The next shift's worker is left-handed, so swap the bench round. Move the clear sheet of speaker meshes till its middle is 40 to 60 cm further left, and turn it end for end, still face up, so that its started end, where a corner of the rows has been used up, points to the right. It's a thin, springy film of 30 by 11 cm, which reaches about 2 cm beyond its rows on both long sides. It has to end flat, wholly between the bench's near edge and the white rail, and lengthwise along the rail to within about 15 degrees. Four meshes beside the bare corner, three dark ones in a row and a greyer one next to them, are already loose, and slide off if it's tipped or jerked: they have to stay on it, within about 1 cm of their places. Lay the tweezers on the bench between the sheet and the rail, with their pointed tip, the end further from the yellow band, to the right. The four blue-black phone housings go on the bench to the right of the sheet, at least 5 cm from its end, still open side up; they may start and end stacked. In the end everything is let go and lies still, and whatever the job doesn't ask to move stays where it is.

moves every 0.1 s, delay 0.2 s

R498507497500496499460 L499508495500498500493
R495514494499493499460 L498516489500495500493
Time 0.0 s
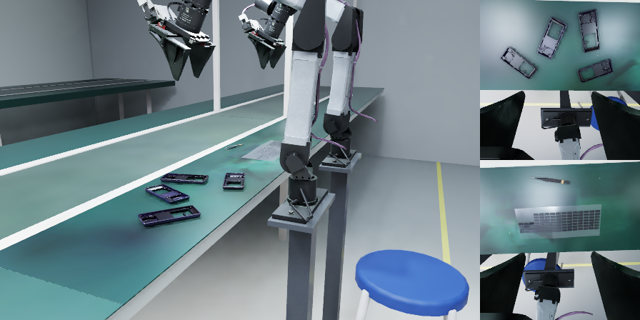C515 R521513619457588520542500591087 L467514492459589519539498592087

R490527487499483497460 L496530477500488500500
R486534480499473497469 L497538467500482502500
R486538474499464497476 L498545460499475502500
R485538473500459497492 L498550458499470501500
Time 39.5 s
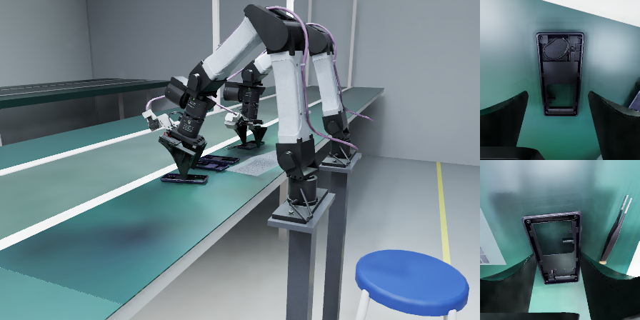C515 R508583616489599489415497552056 L462580522461592507518500598079

R504504498
R503503498
R501501499
hold
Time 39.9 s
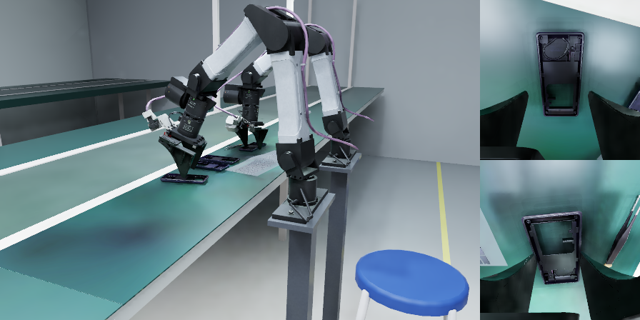C515 R510585616492599489415499552056 L462580522461592507518500598079

hold
hold
R499497500500500501515
R500495499500500501515
R500481500500500500513
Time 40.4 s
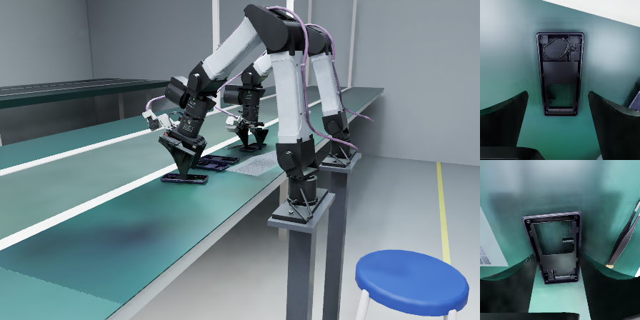C515 R510585616492599489415499552056 L462580522461592507518500598079

R499467500
R493458503501500503500
R484454507504500508500
R495459500503500508460
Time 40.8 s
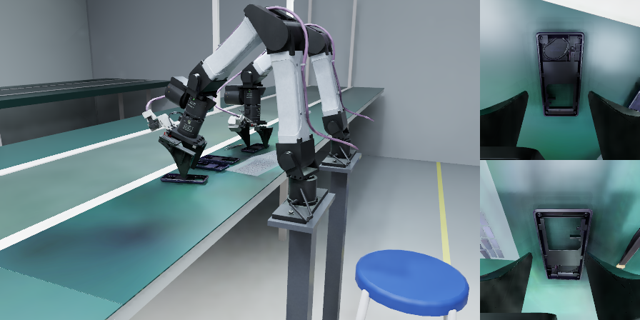C515 R513583614498599486415506552069 L462580522461592507518500598079

R506465492502501507460
R521478480501501506464
R536492468498502504486
R535505469497502503492
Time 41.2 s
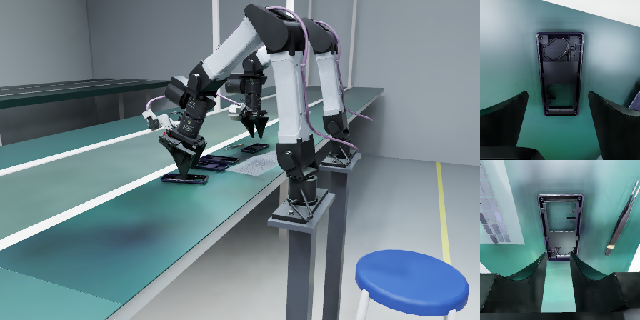C515 R514574614494599488415502553027 L462580522461592507518500598079

R522510474497502504500
R509513483498502504500
R502514488498501503500
R498511492499501503500
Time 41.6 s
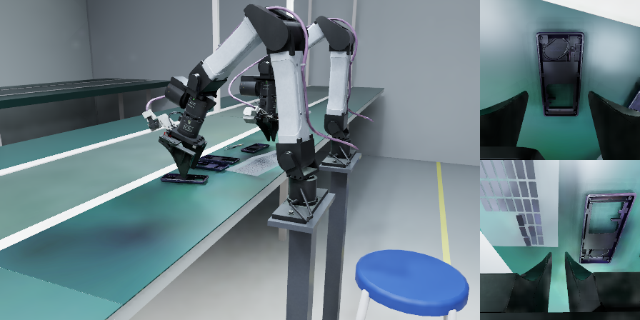C515 R526577606494599487416502554017 L462580522461592507518500598079

R497510493
R498507493
R499504493
R499502494
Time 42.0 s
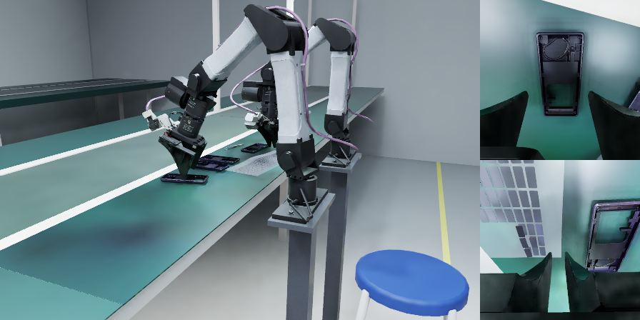C515 R526582606492599487416500555017 L462580522461592507518500598079

R498501494
R498500494
R498500494
R498500494
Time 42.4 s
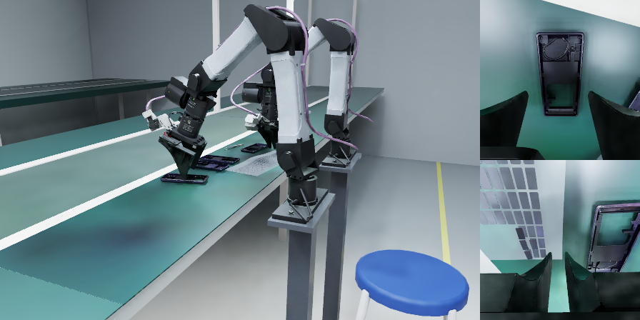C515 R527582605492599487416500555017 L462580522461592507518500598079

R498500495
R499500496
R499500498
hold
hold
